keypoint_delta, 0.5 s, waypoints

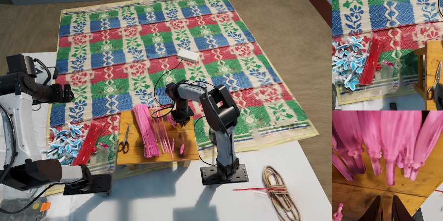R 72 894 439, 6 97 -25, 95 2 31, 13. L -429 613 425, -3 89 46, 100 0 8, 98. Camera 1186, -1 86 51, 100 1 0

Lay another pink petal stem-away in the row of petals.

R500513513506499498498499496 L500500500
